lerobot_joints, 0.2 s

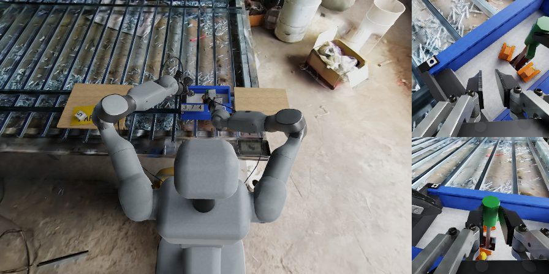R joints 36 64 -92 90 113 15 42, 731 -13 177, 90 21 -38, 22 -98 0, 22. L joints -48 -64 101 -71 -118 27 2, 734 79 161, 51 -35 -78, -56 -83 0, 17. Camera -197 8 1206, 51 -1 -86, 2 -100 3
{"right_j1.pos": 35.6, "right_j2.pos": 64.1, "right_j3.pos": -92.3, "right_j4.pos": 90.3, "right_j5.pos": 113.0, "right_j6.pos": 14.6, "right_j7.pos": 41.7, "right_grip.pos": 22, "left_j1.pos": -47.8, "left_j2.pos": -64.3, "left_j3.pos": 100.6, "left_j4.pos": -70.5, "left_j5.pos": -117.5, "left_j6.pos": 27.1, "left_j7.pos": 2.4, "left_grip.pos": 17}

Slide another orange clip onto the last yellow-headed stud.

{"right_j1.pos": 35.2, "right_j2.pos": 65.7, "right_j3.pos": -92.1, "right_j4.pos": 90.3, "right_j5.pos": 113.4, "right_j6.pos": 15.3, "right_j7.pos": 45.1, "right_grip.pos": 0, "left_j1.pos": -47.8, "left_j2.pos": -64.3, "left_j3.pos": 100.6, "left_j4.pos": -70.5, "left_j5.pos": -117.5, "left_j6.pos": 27.1, "left_j7.pos": 2.4, "left_grip.pos": 17}
